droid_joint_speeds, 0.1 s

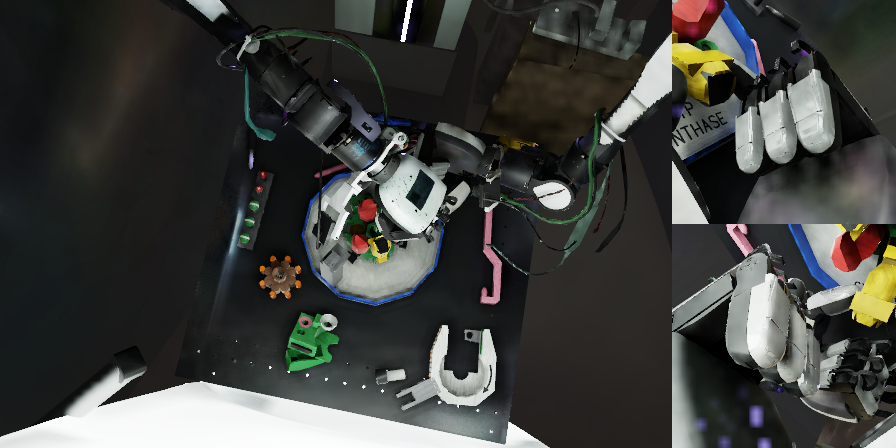R joints -10 -81 66 15 -20 -97, 417 41 109, -17 -2 -98, -38 -92 9, 90, tips 13 131 73, 16 14 81, 16 74 8, 35 72 0, 52 73 -14. L joints 54 -71 78 70 -71 120, 380 58 55, 62 -54 -57, -60 -79 10, 27, tips 33 -94 68, 30 -40 70, 21 -72 11, 36 -69 -3, 50 -67 -14. Camera 735 22 1182, -25 -5 -97, -22 98 0

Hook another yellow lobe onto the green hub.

[0.00, 0.00, 0.00, 0.00, 0.00, 0.00, 0.00, 0.000, 0.000, 0.000, 0.000, 0.000, 0.000, 0.000, 0.000, 0.000, 0.000, 0.000, 0.000, 0.000, 0.000, 0.000, 0.02, -0.02, 0.01, -0.04, -0.02, 0.02, 1.00, 0.000, 0.000, 0.000, 0.000, 0.000, 0.000, 0.000, 0.000, 0.000, 0.000, 0.000, 0.000, 0.000, 0.000, 0.000]
